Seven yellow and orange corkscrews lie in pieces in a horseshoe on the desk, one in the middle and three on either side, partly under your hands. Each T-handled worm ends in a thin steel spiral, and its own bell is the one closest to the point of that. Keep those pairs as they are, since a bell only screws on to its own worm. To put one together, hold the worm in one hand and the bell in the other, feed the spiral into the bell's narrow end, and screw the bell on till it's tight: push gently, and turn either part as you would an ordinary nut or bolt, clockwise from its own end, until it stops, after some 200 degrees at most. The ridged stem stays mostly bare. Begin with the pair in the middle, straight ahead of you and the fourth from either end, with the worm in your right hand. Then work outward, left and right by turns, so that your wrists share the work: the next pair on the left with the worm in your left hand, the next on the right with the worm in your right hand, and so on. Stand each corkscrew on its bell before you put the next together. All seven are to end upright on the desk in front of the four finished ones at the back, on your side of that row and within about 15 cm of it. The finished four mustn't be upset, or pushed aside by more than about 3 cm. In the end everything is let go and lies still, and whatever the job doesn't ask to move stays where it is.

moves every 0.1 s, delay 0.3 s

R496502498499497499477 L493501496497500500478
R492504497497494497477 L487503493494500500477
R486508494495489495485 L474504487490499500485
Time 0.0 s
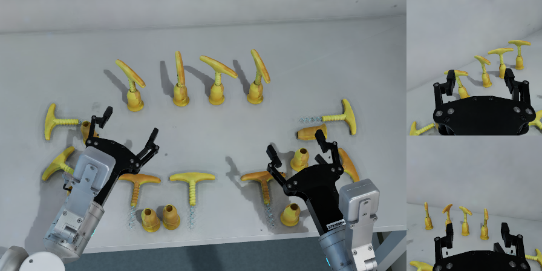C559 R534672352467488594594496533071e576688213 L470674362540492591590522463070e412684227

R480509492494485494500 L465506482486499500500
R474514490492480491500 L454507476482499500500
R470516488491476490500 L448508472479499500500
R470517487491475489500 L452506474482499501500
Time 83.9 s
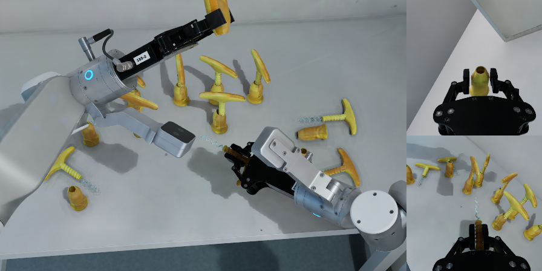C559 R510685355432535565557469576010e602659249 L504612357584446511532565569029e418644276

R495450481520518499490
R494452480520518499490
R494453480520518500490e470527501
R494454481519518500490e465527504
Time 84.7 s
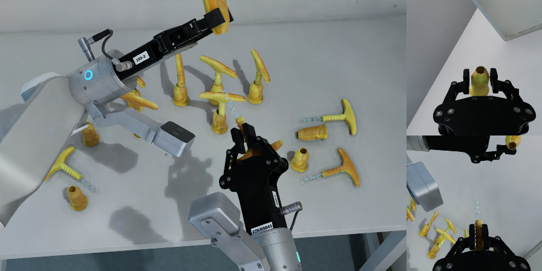C559 R512646342485486598579439503010e591673243 L503612358584446512532565569029e418644276

R495473504507506500491
R494481509503502500490
R497489506
R499494502
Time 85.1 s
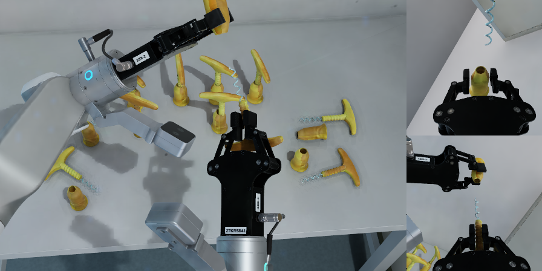C559 R510631339504467594576440476010e578677248 L503612358584446512532565569029e418644276

R500497500
R500496500
R500496500
R500496500
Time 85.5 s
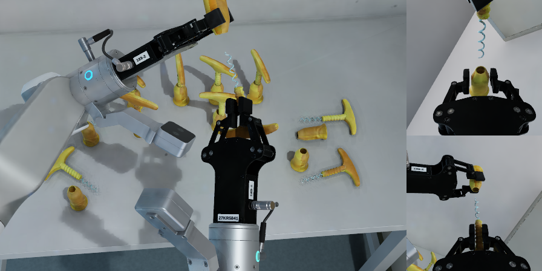C559 R509629341505465594575440474010e575676251 L503612358584446512532565569029e418644276

R500498500
hold
hold
hold
hold
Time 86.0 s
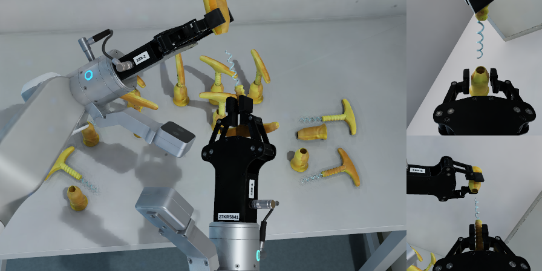C559 R509628341505465594575440474010e575676251 L503612358584446512532565569029e418644276

hold
R499498502
R498497504
R498496505500501501491
R498496505
R499497504
R500498504
R499497505499501500491
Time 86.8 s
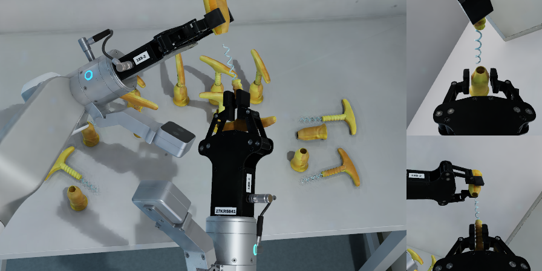C559 R508626342505465594576441473010e574676252 L503612358584446512532565569029e418644276

R499497505
R499497505
R499497505
R499497505
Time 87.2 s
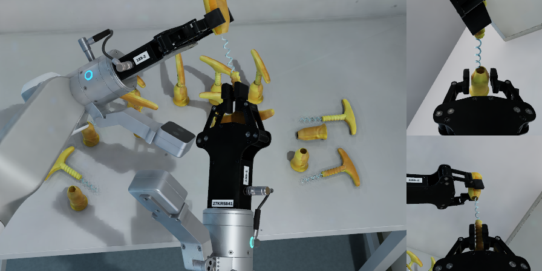C559 R508625343506465594576441473010e572675254 L503612358584446512532565569029e418644276

R499497505
R500500500
R500500500 L501501498
L502501498
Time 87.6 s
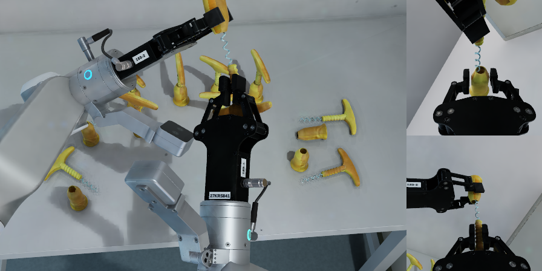C559 R507623345506466594576441473010e571674255 L503612358583446512532565569029e418644276

L501501498
R501502498 L501501498
R503504497 L501501499
R503505496
R502506495
R502507495 L498499501
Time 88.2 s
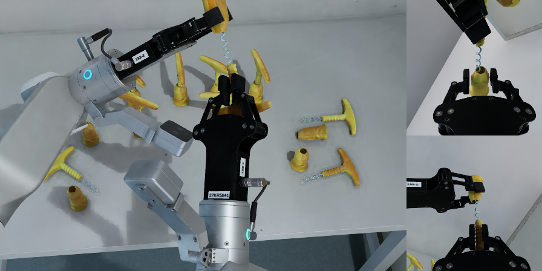C559 R507624345506466594576441473010e571675255 L503612358584446512532565569029e418644276

R502507496 L498499501
R502504497 L499499501
R501502498 L499498501
L499498501
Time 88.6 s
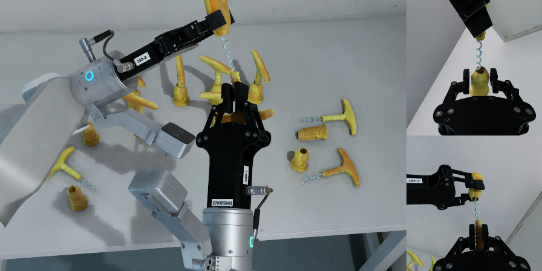C559 R508626343506466594576441473010e572675253 L504612357584447511532565569029e418644276

hold
hold
hold
hold
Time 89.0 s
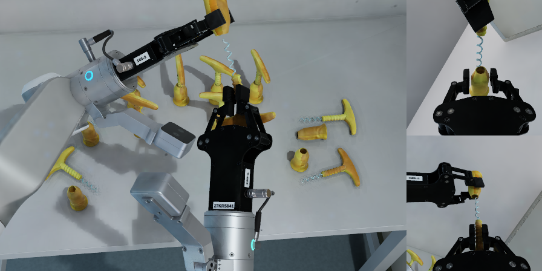C559 R509626343506466594576441473010e572676253 L503612357584446512532565569029e418644276

hold
R499499502
R498497504499501501491
R497494505
R498493506
R499495506
R499495506
R498495506
R498495505
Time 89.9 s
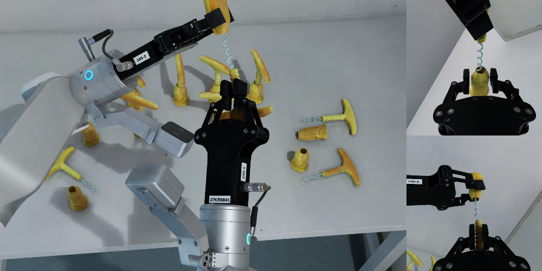C559 R508625344507466594576441473010e571675254 L503612357584446512532565569029e418644276

R498495505
R498494506
R499495506
R499495506
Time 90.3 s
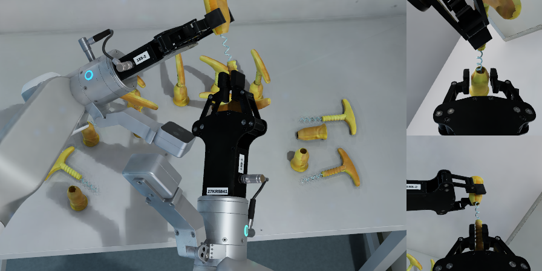C559 R507623346507466594576441473010e569674256 L503612357584446512532565569029e418644276

R498495506
R498494506
R498495506
R499495506
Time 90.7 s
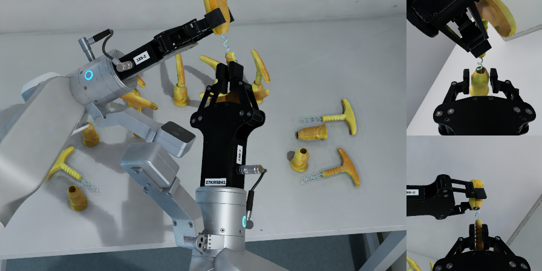C559 R506621348507466594576441473010e569673257 L503612357584446512532565569029e418644276

R499495505
R499495505
R498495505
R498495505
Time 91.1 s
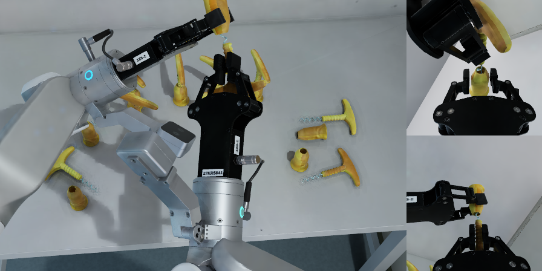C559 R506620350507466594576441473010e567672259 L503612358584446512532565569029e418644276

R498495504
R498496504
R498496504
R498495504
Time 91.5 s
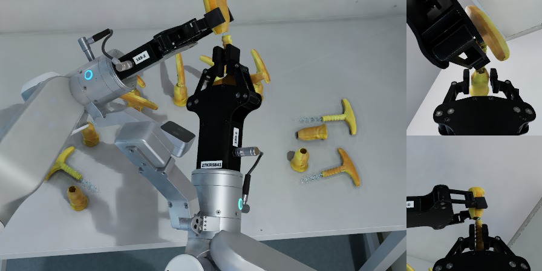C559 R505618352508466594576441473010e567671260 L503612358584446512532565569029e418644276

R500500500 L502501498
R500500500 L503502497
L503502497
L502501498
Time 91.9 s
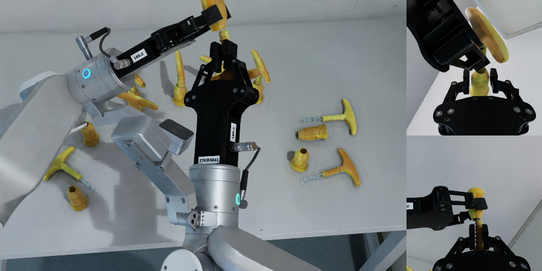C559 R505618353507467594576441473010e566671261 L503611358583446512532565569029e418644276

L502501498
R499499501498495505491 L502501498
R500499501496490511491 L502501498
R501499500496488513491 L502501498
R502499499496488513491 L503501498
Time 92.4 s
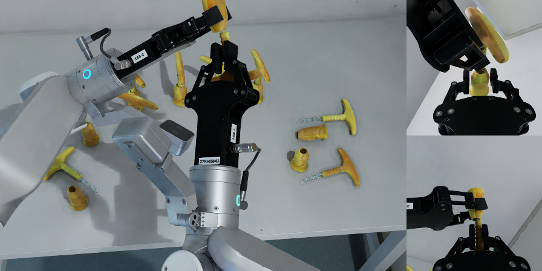C559 R505618353506468594578443476010e567671260 L503611358583446512532565569029e418644276

R502500499495489514491 L503501498
R502499499495489514491 L502501498
R501499500496488513491 L501501499
R501499500496488513491
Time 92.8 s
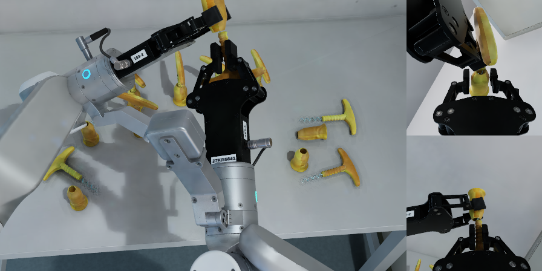C559 R505618353496474596589456491010e569673258 L503611358583446512532565569029e418644276

R502499500495489513491 L502501499
R502499500496489513491 L502501498
R501498500496489513491 L502501499
R501499500496488513491
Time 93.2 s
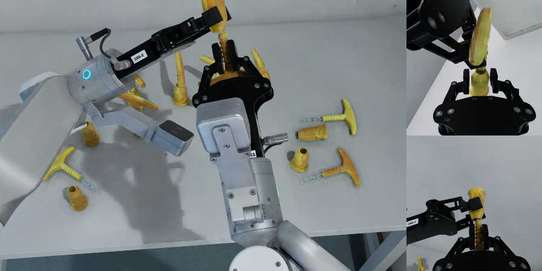C559 R505618353483479596596476512010e572675253 L503612358583446512532565569029e418644276

R501499500496488513491
R502499500495489513491
R501499500495489513491
R501499501496489513491
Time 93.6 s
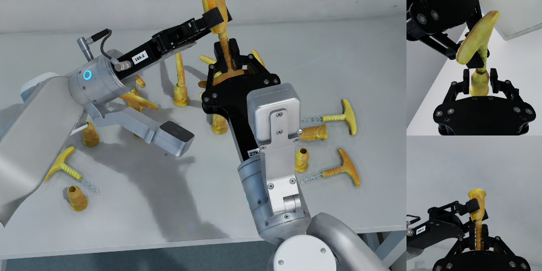C559 R505618353472481594596494528010e573677250 L503612358583446512532565569029e418644276

R500499501496488514491
R500499501496488514491
R500499501495489513491
R500499501495489513491
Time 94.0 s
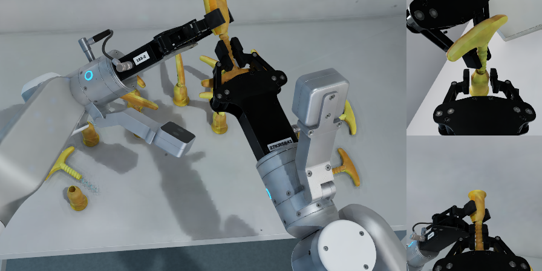C559 R505618353460480589589514543010e574679247 L503612358584446512532565569029e418644276

R500498502496488513491
R500499501496488513491
R501499501496489513491e491504497
R501499501496489514491e490504497
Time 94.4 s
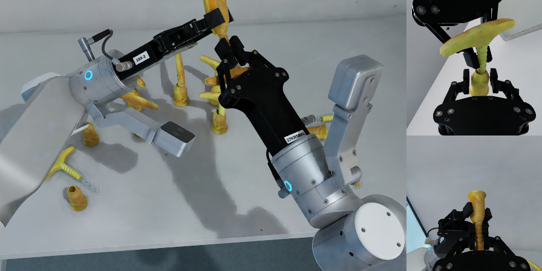C559 R505618353449478583576534556010e573680245 L503612358583446512532565569029e418644276

R501500500495488514491
R501500500495489513491
R501499501495489513491
R500499502496488513491
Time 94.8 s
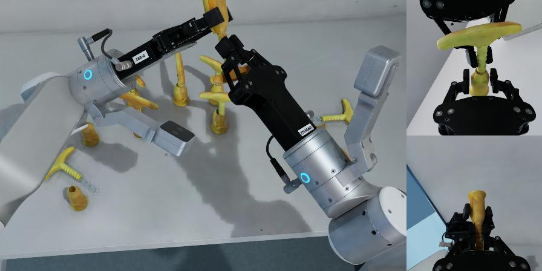C559 R505617353440472575557551565010e570682244 L503612358583446512532565569029e418644276

R500499502496489513491
R500499501495489513491
R501500500495489513491
R501500501496488513491
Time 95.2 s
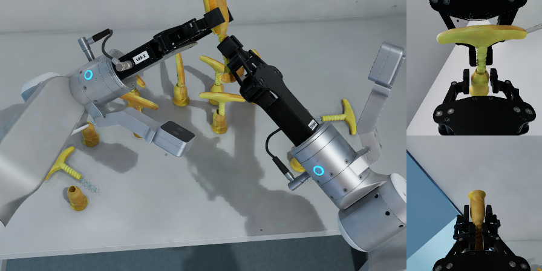C559 R505617353434465566535564569010e568682245 L503612358583446512532565569029e418644276

R500499502496488513491
R499499502495489513491
R500499502495489513491
R500499501496489513491
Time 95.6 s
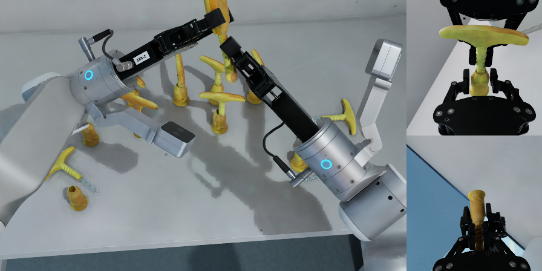C559 R505618353431456557510573568010e566682246 L503612358584446512532565569029e418644276

R500499502496489513491e500496508
R499498502495488514491e501495509
R500500500500500500491
R500500500500500500491
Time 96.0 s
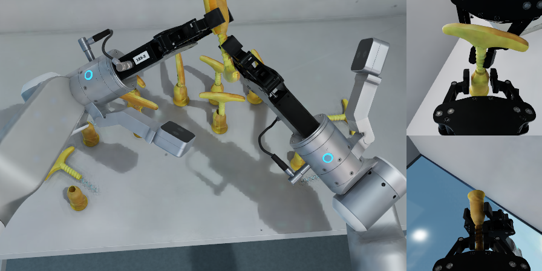C559 R505618354431446549484577562010e563681248 L503612358584446512532565569029e418644276

R501499499499497503491
hold
hold
hold
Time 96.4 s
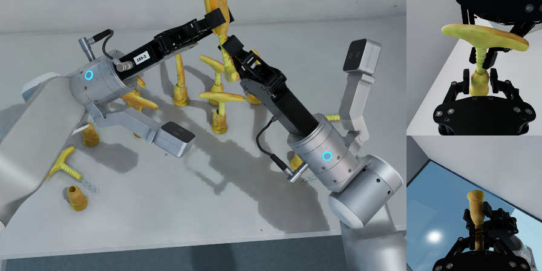C559 R505618353432443546475577559010e564680249 L503612358584446512532565569029e418644276

R500499501500500500519
R500499500500500500519
R500499500500500500515
hold
hold
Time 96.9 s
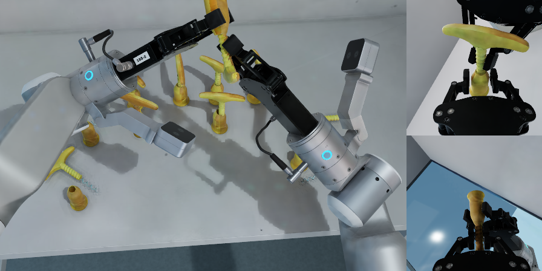C559 R505617354432443546474577558025e564680249 L503612358584446512532565569029e418644276

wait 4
R510500504
R520501509
R527501512
R526500512
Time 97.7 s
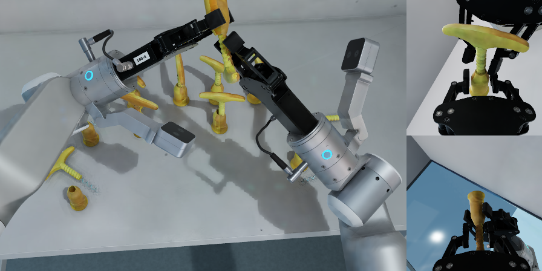C559 R505617354432443546474577558027e564680250 L503612358584446512532565569029e418644276

R518504506500502497520 L498503500497499498490
R510508501500504494520 L497508501494498496490
R508517498501506488513 L496518503489498493490
R510523497501508484500 L495523503486498491490
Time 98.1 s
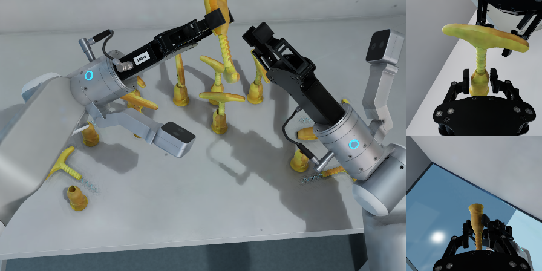C559 R515618358432443546475577559034e569678251 L503612357583445513533565568029e418646275

R514530495501510479500 L493532503482497488490
R516535494501512476500 L491537504478496486490
R518537494501513474500 L492542504476496485490
R517537492501513474500 L492541503476496484490
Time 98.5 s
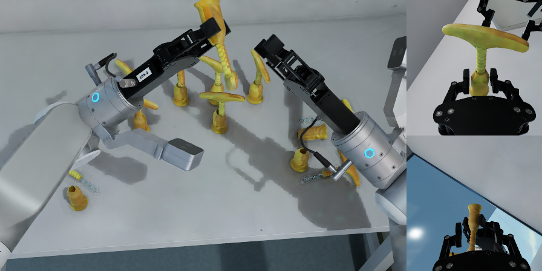C559 R518625357427456552496579561047e575678247 L502618359576439524539572558029e416653271

R517537492501513474500 L492542503476497484490
R517538492501513473500 L494542502476497483490
R517537492501513473500 L494541503475496484490
R516537491501512474500 L495541502475497484490
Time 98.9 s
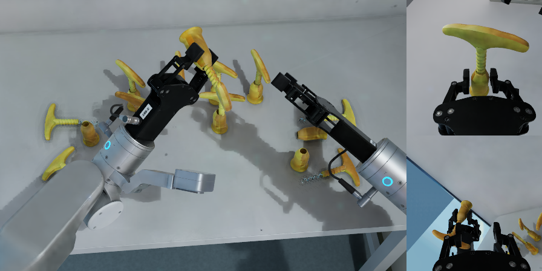C559 R525640355427483566537572559047e586678238 L498633361559436550553577535029e416666261

R515538491501512474500 L493540502476497483490
R515538491501512474500 L494540502476497483490
R514537491501511474500 L494540502476497484490
R514536491500511475500 L494539502476497484490
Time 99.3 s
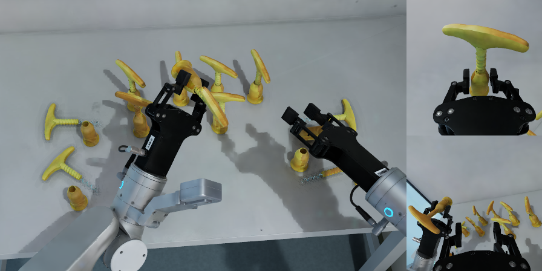C559 R535657352443511581576545547047e595676228 L494652363539448577572568510029e420677249

R511531492500510479500 L494539502476496484490
R508527493500508482500 L495538502477496483490
R505520495500505487500 L495538502477497483490
R503515496500503491500 L494539502476497484490
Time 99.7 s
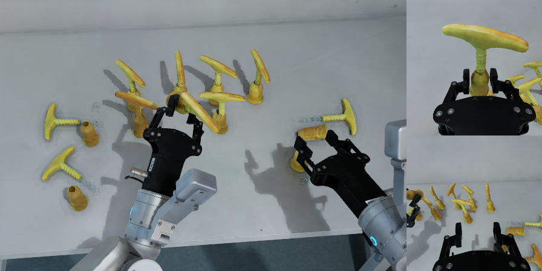C559 R541670350463525589593517534047e599675223 L491667365525468591585552494029e423683242

R502508497500502495500 L493538502476496484490
R499504498 L494537502477496483490
R499502499 L496536510479497484490
R499502499e499501500 L499520509489499492490e506497508
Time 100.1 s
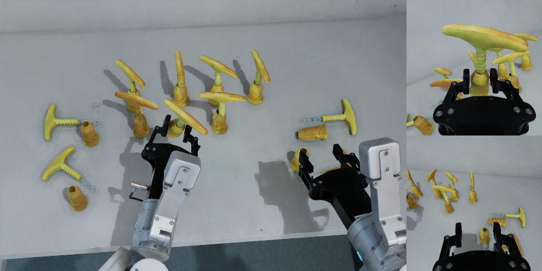C559 R544676349475530592596501526047e599675221 L487683366516497599595526486028e429686237

L499520515490498493490
L501522527492499495490
L504517536496499497490
L505512536
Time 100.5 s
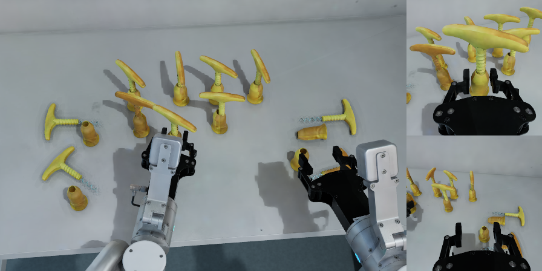C559 R544677348475530592597500526047e599675221 L486698370513521597599503486028e436686239

Re500500500 L505506520e499486524
L504506518e498485523
L501510514
L501513507
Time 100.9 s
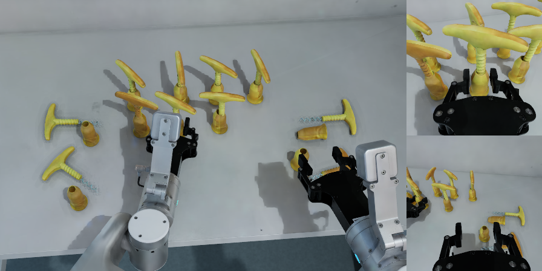C559 R544677348475530592597500526047e599675221 L487704382513525596599499487028e440682248

L503509500
L502503500
L502499500500501500518
L502499500500501500518
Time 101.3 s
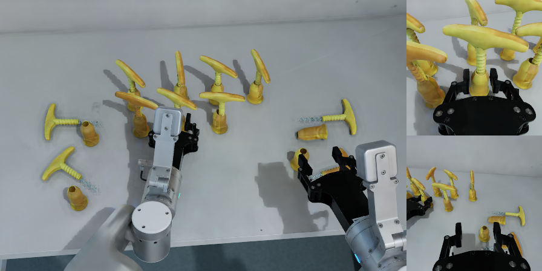C559 R544677348475530592597500526047e599675221 L487708386512525596599500487028e440678253

L502499500500501500516
hold
hold
hold
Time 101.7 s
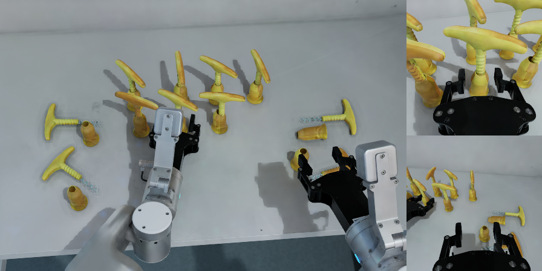C559 R544677348475530592597500526047e599675221 L488708386513525596599500487043e440678253

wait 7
R492502500500498500500 L499496494
R484503499 L498491488
R470505498501496501500 L490485481499500500486
R459507496501493501500 L484480476499501500486
R446511495501490501500 L463481489498506501491e454499490
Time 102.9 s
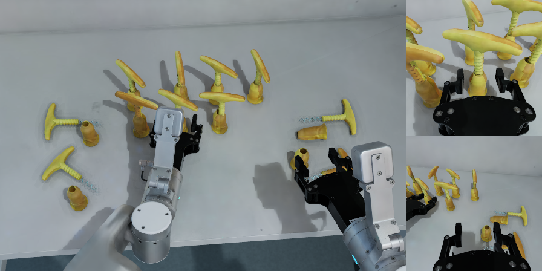C559 R541678348474531591596500528047e598675221 L488706384514525596599500486046e438679252

R438511494502490502500 L446487502495510502500e443488500
R432513493501489502500 L429488505495511505500
R431513493501488501500 L429488501495512504500
R432512494502489501500 L430495489495511504500
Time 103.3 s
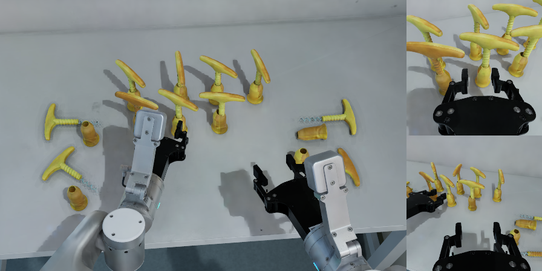C559 R523682346464529589593500538047e593678225 L480700378521529593598499478033e426680246

R432513494502489502500 L432497480495511504500
R431514493501489502500 L438504471494510504500
R432513494501489501500 L440506468495509504500
R432512494502489501500 L452507470496508503500
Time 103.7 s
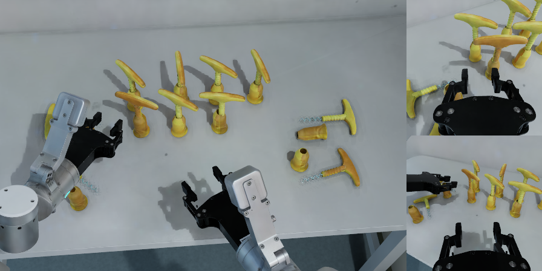C559 R495687343449526582585501552047e583682232 L454697375537537585591500460033e402672243

R434513494502489501500 L458506474497506502500
R446518498501491500500 L472504481498504501500
R458521503501494500500 L478504487498502502500
R476521506e479499508 L490502493
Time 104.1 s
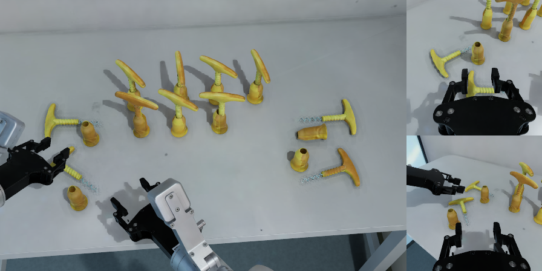C559 R463694339434523572574501567047e568684240 L432699361549545575584500446033e386662234

R487519506 L495500499
R497510505
R499502502
R500498502
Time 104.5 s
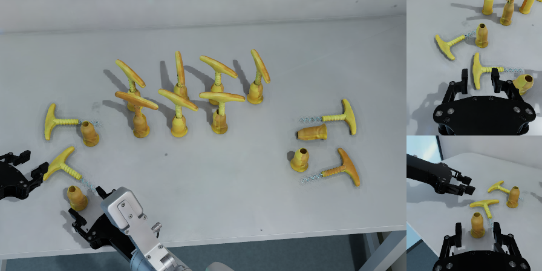C559 R451701340431522568570501571047e559683244 L427700358549547573583500444033e382659231

R500499502
hold
hold
hold
hold
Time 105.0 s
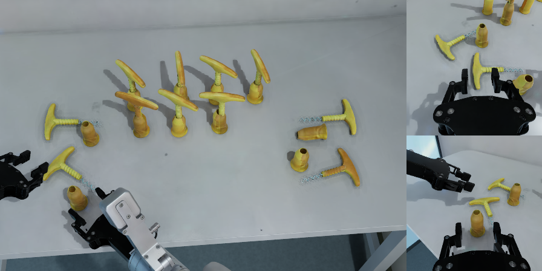C559 R451703340431523568570501571047e558683245 L427700358549547573583500444033e382659231

hold
R497504503 L500500499
R493509506
R488514510
R485516513
R487511513
R490507511e490490515
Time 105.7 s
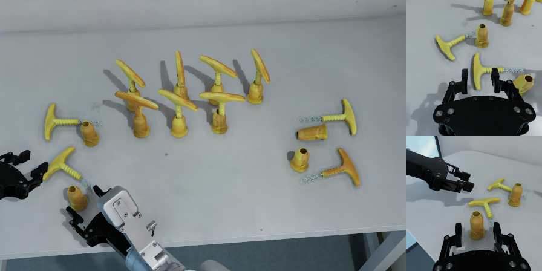C559 R448706343431522569570501571047e554682247 L427700358549547573583500444033e382659231

R495503506500500500460e498492513 L501507502
R499501502501500499460 L502514505
R501501501501500500465 L505525507
R502502501500500500473 L507530509500502499500
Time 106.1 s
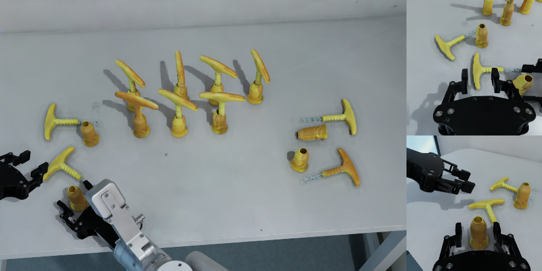C559 R444709347430522568570501571041e549680250 L427700358549547573583501444033e383660231

R501502500500500499473 L506528507
R501502500500500499473 L504523505
R501494500e508495508 L503515503
R501486500e510494509 L503512500
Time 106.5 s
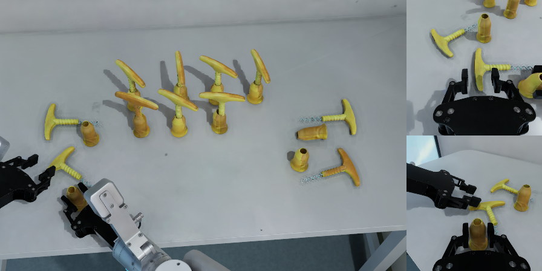C559 R443708347430522568570501571028e550679252 L428710361550546573582500443033e387663234

R503471500506500499490 L501506500500500500467
R505462500510500499490 L502503499499500500467
R511462500518499496490 L501502499499500500480
R515464500525499494490 L501502500500500500488
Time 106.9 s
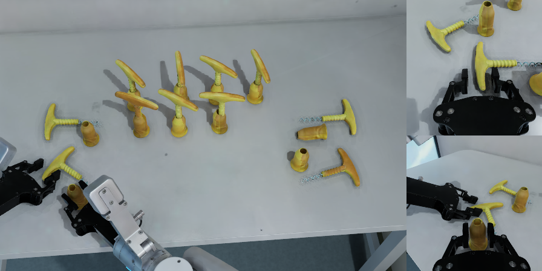C559 R444705347431522569570499571028e553678254 L428715362550546573582500443027e389665236

R517467498528500494490 L501502500500500500488
R517465498528500494490 L501502500500500500488
R517465498528499494490 L500494499
R518464499528499494490 L500487499
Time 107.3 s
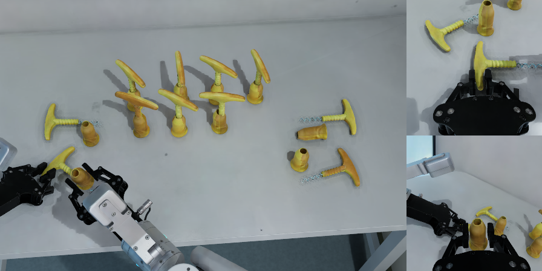C559 R449690348432505573569474567028e560677255 L429715362550546573582500443013e389665236

R518466499528500494490 L500474500500496500490
R517465499528500494490 L501467499500491500490
R517467499528500494490 L506476495501483500490
R519466500528500494490 L508489492501475500490
